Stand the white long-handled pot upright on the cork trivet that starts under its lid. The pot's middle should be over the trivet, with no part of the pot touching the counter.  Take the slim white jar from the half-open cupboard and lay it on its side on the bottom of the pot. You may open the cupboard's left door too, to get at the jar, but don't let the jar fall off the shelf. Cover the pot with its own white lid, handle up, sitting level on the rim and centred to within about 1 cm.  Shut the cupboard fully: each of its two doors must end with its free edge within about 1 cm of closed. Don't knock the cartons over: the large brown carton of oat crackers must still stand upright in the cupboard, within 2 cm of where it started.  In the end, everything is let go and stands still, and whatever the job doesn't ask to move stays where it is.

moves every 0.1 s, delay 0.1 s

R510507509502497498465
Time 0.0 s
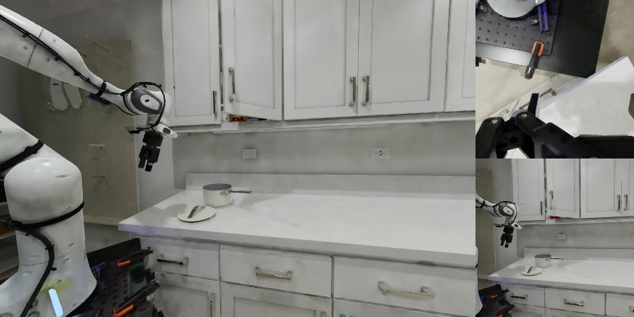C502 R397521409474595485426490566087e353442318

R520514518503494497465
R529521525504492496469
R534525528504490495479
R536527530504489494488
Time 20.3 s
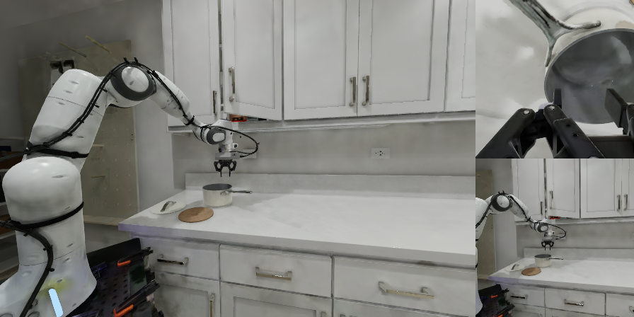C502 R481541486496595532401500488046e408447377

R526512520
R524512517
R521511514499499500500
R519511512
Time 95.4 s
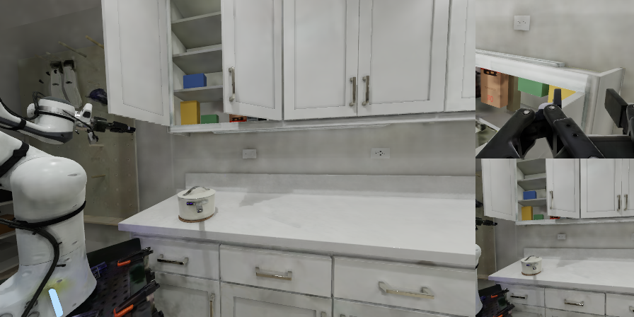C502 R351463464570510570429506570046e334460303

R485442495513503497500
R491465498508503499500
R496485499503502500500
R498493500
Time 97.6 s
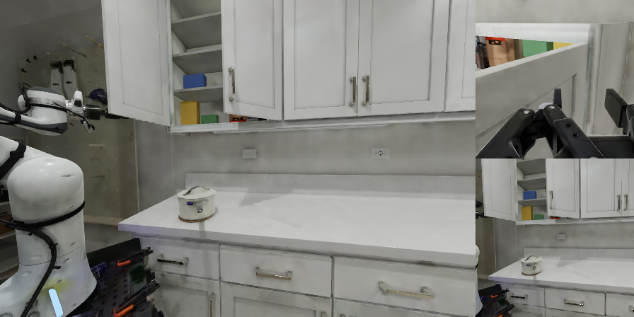C502 R347448463573501569431499573042e330463303

R527500491500500500460
R533500489500499499468
R533500488500498499477
R533499487501497498487
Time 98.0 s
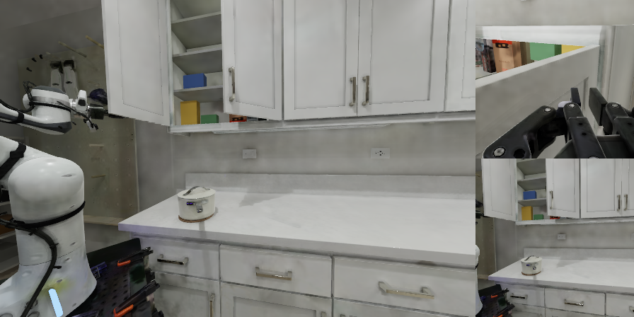C502 R355448462574503567433498574004e331463302

R533499485501497498500
R534499484500497498500
R536500483499496499500
R537500482499496499500
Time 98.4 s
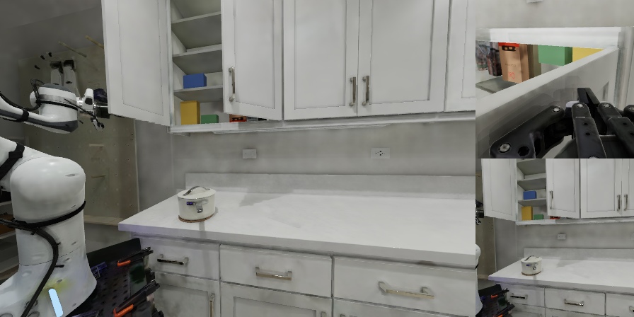C502 R365448459574505567433498574000e334462299

R544500482498496500500
R550500482498496501500
R553501484497496501500
R554502486497497501500
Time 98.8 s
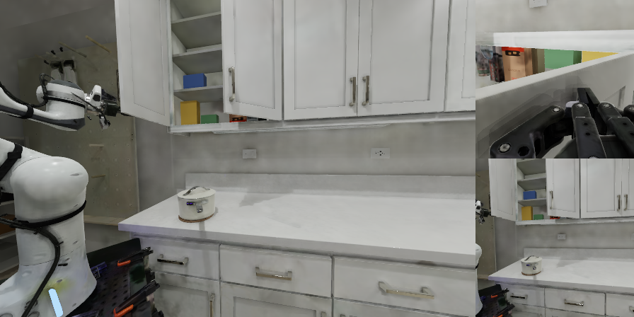C502 R377448457572509569431498572000e338462296

R541503489498497501500
R540503493498497501500
R539504497498496501500
R531503499498495500500
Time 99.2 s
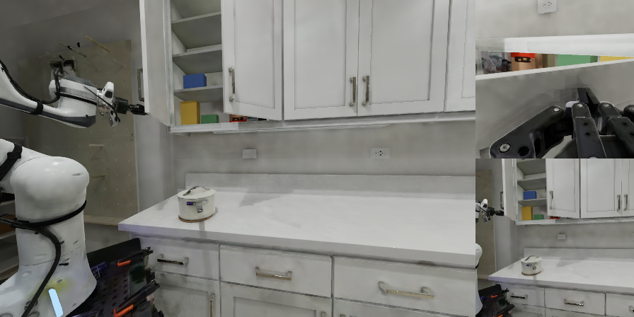C502 R391447455571513569431498572000e341460295

R534504504497495501500
R539505508497496502500
R533505508497496501500e502489512
R538505512497496501500e502485518
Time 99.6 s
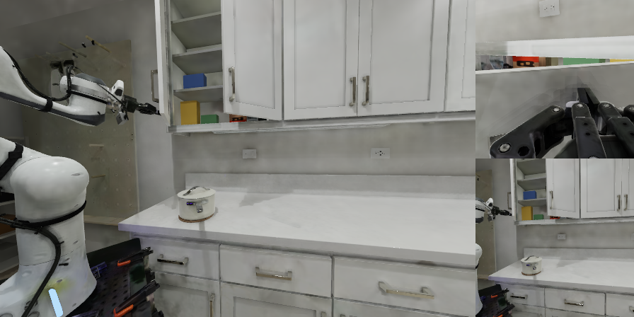C502 R400448456569517570429499571000e343457297

R540504515497496502500
R532502514497496501500
R534501518497496502500
R535500523497496502500
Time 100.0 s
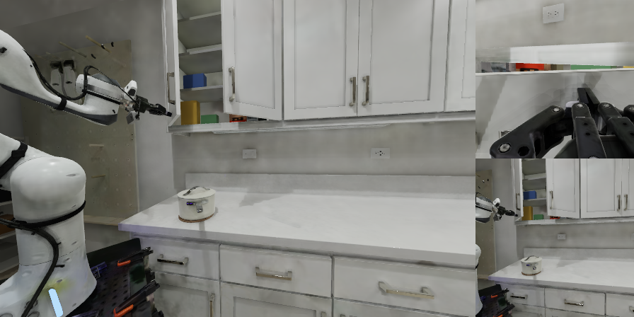C502 R411449459568521570429499570000e345453302

R528500521498496501500
R531500525497496501500
R534500529497496501500
R527499525498496501500
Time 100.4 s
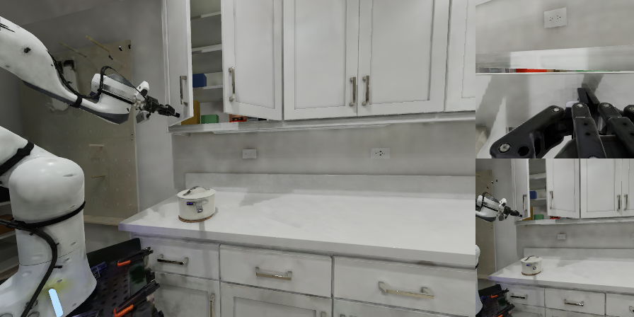C502 R420449464567525570428499569000e349447309

R529499529497495501500
R530499533497495502500
R523499529498495501500
R524499533498495502500
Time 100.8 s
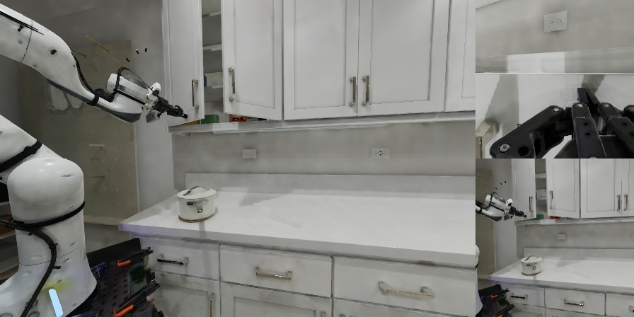C502 R429449471565529570427500569000e355441317

R525499537497495502500
R520498532498495501500
R519499535498495502500
R517499535498495502500
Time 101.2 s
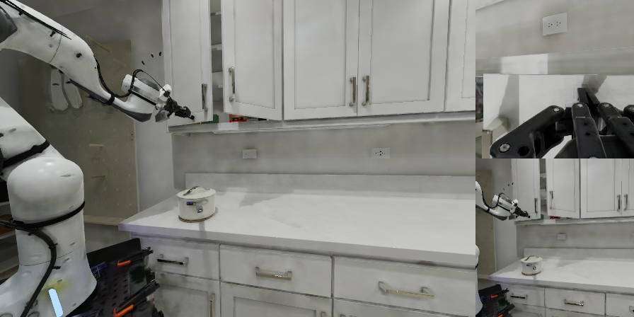C502 R436449479564533569426501568000e361437326

R513499532499495502500
R510498530500496502500
R507498528500496501500
R504498524500496501500
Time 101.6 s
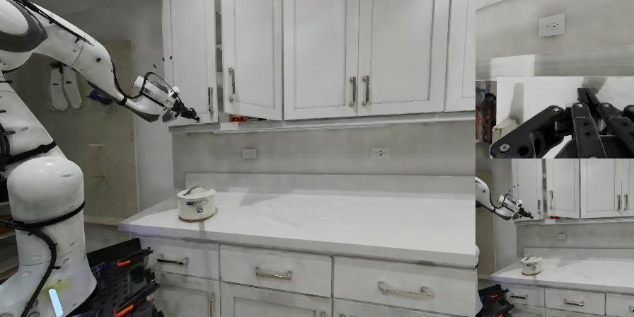C502 R440450487563535570426501567000e367435333

R502498521500497500500
R501498517501497500500
R499498515
R498498512
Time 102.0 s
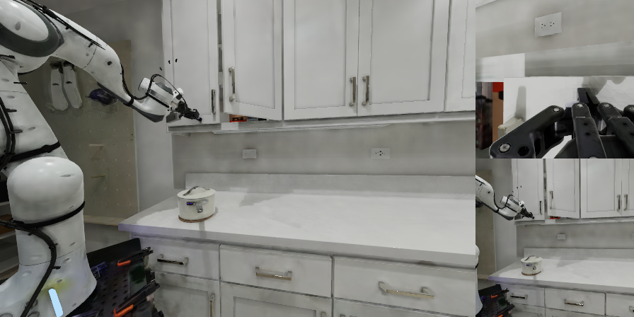C502 R442450492562536570425500566000e370434338

R497498510
R497498508
R497498507
R497498507
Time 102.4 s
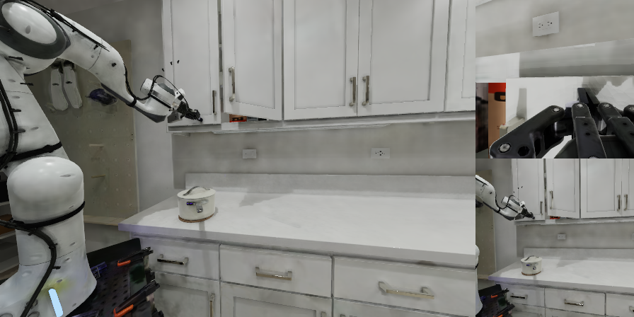C502 R443450494561536570425500566000e372434340

R497498506
R498498506
R498498505
R498498504
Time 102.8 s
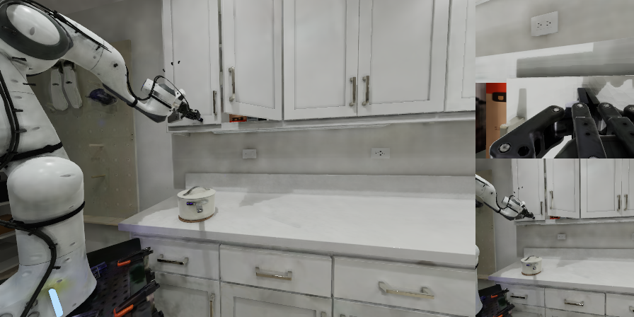C502 R443450495561536571424500566000e372434340

R498498504
R498498504
R498498504
R498498504
R498498504
R498498504
R498498489
R498498474
R498498466
R500500454501497499500
R501503447502496499500
R500505447502495499500
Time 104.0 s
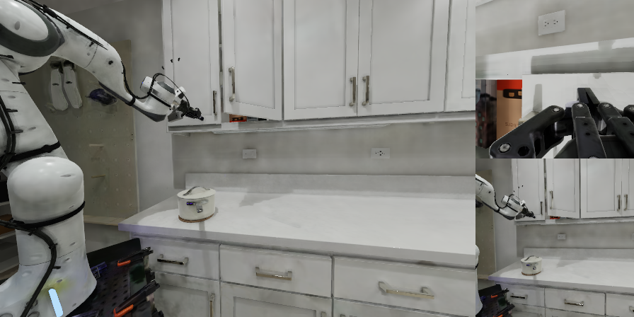C502 R446448487562535570425501566000e370434335

R503507446502494499500
R504508447502493500500
R504509450502493500500
R504509450503492500500
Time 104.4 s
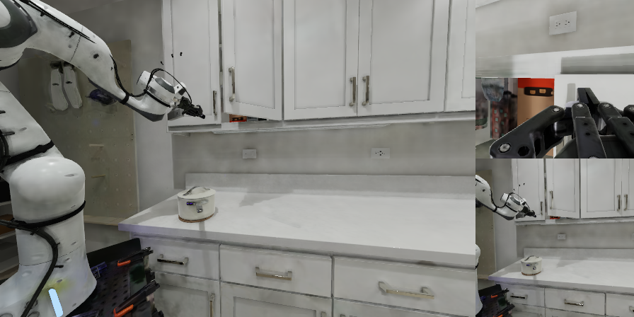C502 R452449473560534572423501564000e368436325

R504509450503492500500
R503509452503492500500
R503509452504492500500
R502509453504492500500
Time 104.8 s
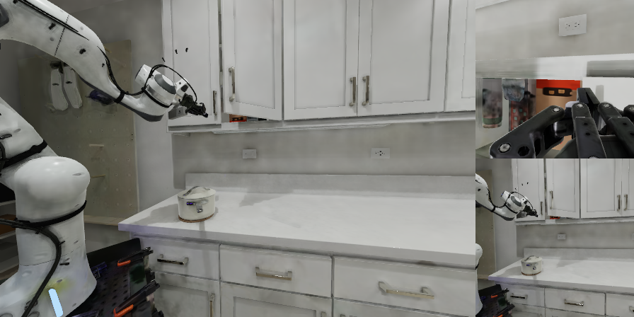C502 R459450460558533574421502561000e370439315

R501509455504491500500
R501509455504491500500
R501508455504491501500
R500508457504491501500
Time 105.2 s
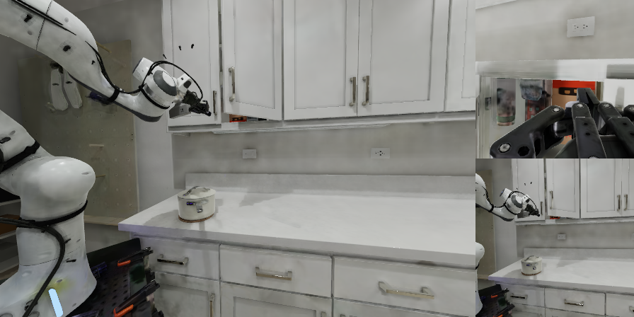C502 R466451447556531577419502558000e374444303

R500509457504491501500
R501510457504491501500e520544444
R500511459504491501500
R500511459504490501500
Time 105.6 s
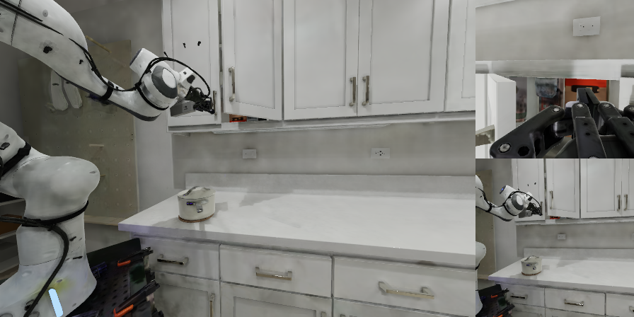C502 R472452434553529579417501555000e379453290

R500510460504490501500
R499509463504489501500
R501508464504489500500
R503508465505488500500e528567458
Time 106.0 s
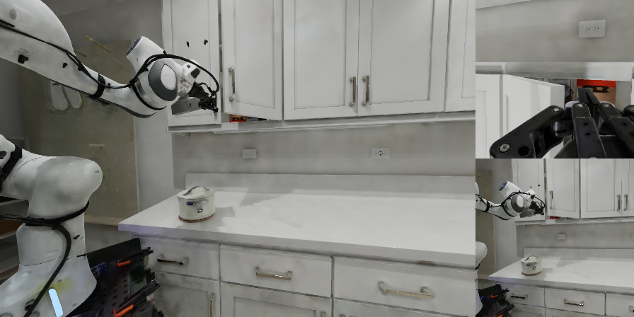C502 R479453421550529582415502552000e384465279

R503507469505488500500
R508505473505486500500
R513501476505485500500
R514499482505485500500
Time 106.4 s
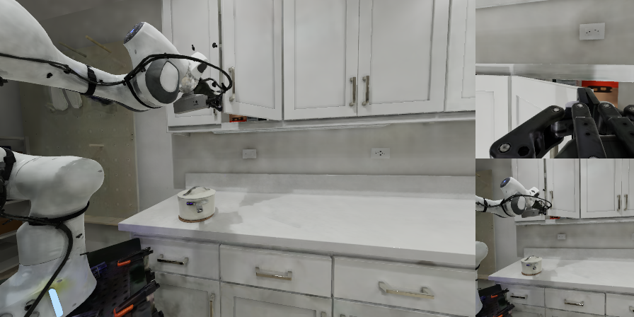C502 R485455409544528585411502546000e391480271

R521495492505483500500
R527493501504481500500
R523493507504483500500e554530507
R527491518504483500500e557519515
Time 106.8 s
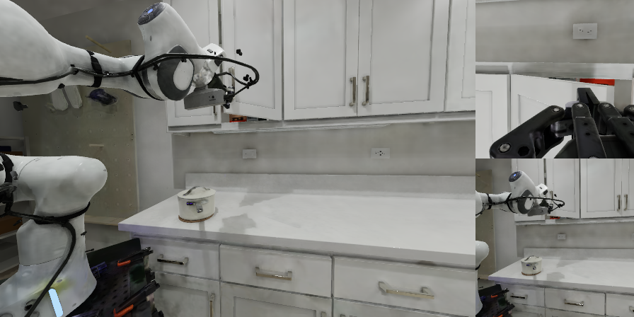C502 R494453404533527591406501534000e402490269

R529491525503483500500
R525492524502485500500
R523491531502485500500
R522491537501485500500e551498531
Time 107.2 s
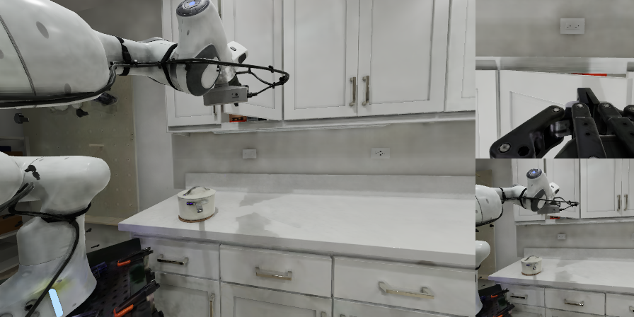C502 R502450409520526594402501521000e416493274

R511495541501488500500e540494528
R502498543501491500500
R493502541500496500500
R487505538
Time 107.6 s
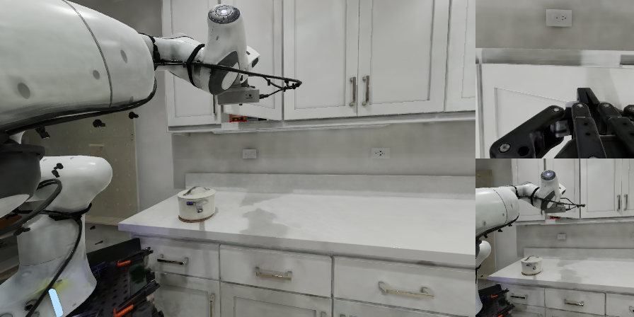C502 R503448419510524596400501510000e426492280

R487505538499499501500
R486506540500499501500
R487506547501496502500
R489506553502494503500
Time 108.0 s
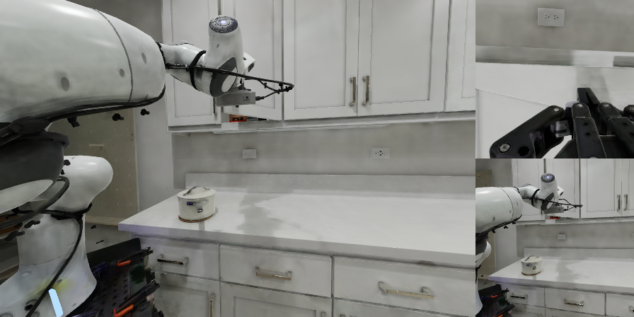C502 R499447427507526596400503507000e430490285

R492506557502492503500
R494504560503491502500
R496503562503490501500
R499503562503490501500
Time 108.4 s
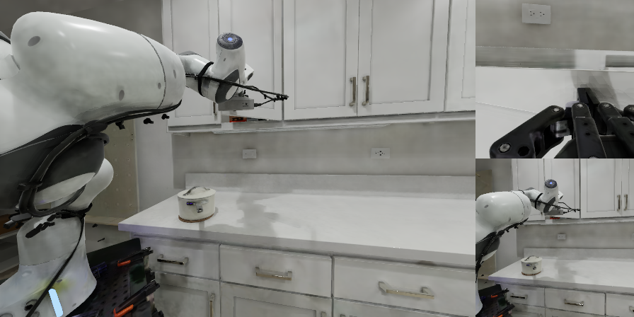C502 R497448440498525597400501498000e437489292

R502503561502490501500e532495548
R504503560501490501500e531495550
R507504558501489501500
R509504557500489501500
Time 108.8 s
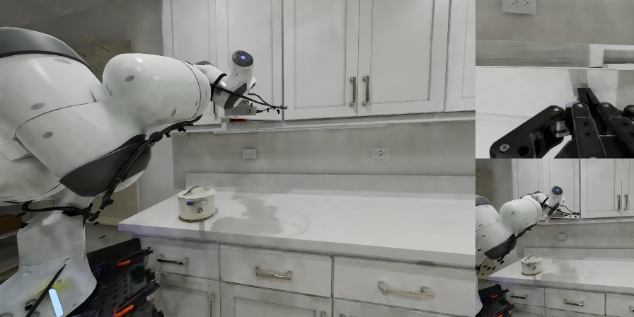C502 R497448455488522597401501487000e446489305

R512505557500488501500
R513505558500488501500
R510506547500491500500
R509506544500492500500
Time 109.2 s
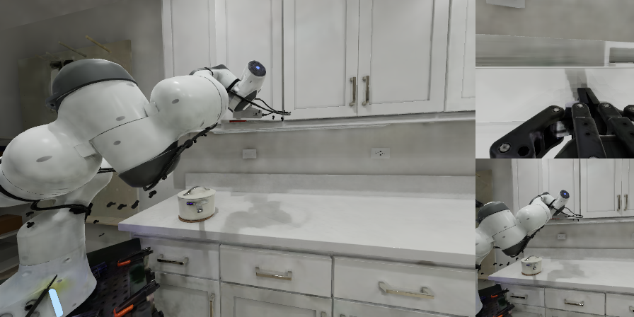C502 R500447467477521595403500476000e452489319

R508506539500494500500
R507507532500495501500
R505508530499497501500
R503508528
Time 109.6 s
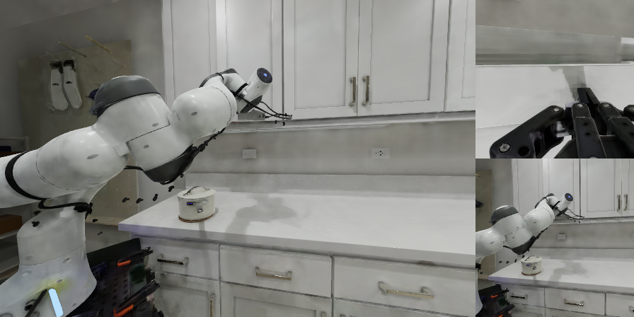C502 R503447475472519594404501472000e455490329

R501509526
R499509521
R498510520
R498511520
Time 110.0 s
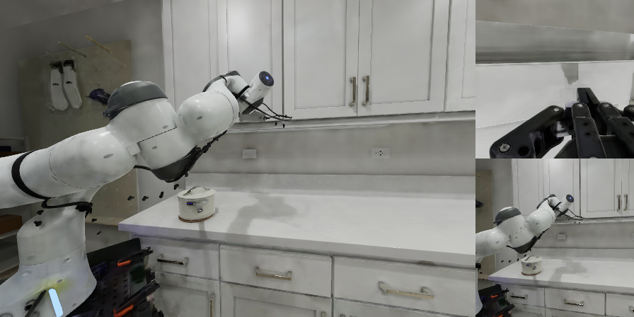C502 R504446479471518594404500471000e456490334

R498511519
R498511519
R498511518
R498511517
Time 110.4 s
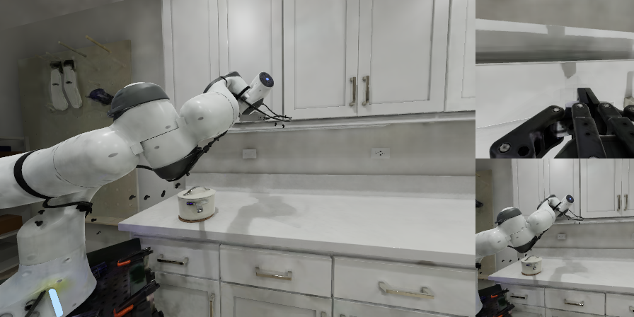C502 R504446481471518594404500471000e456489336

R498511517497500499500
R498512517497499499500
R498512517497500499500
R497511516
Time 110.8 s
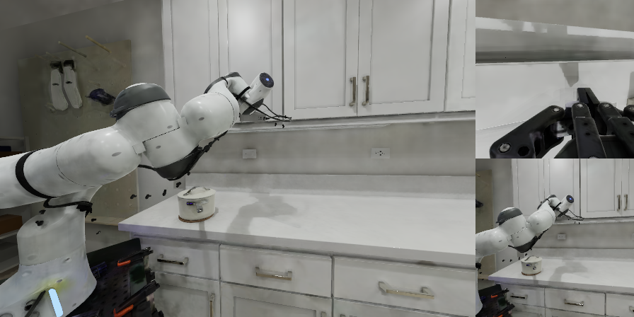C502 R504446482471518594405500470000e456489337

R497511514
R497511513
R497511513
R497512513
